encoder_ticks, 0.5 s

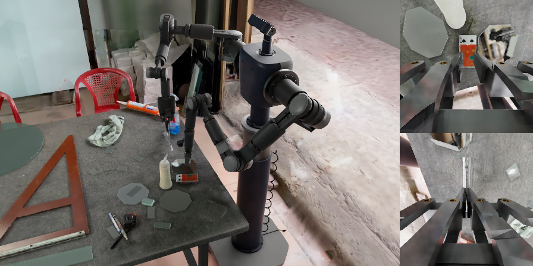R joints 5 71 -14 -85 96 78 -20, 441 -222 143, 0 0 -100, 100 -9 0, 2. L joints -127 -103 152 -99 -28 121 -58, 426 70 125, 8 -3 -100, -32 -95 0, 21. Camera 866 1474 1302, -28 -78 -56, -94 34 0
2110,2852,1888,1080,3141,2938,1815,2,605,879,3783,916,1734,3427,1392,21

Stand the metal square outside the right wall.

2119,2871,1894,1102,3154,2949,1904,0,605,879,3783,916,1734,3427,1392,23
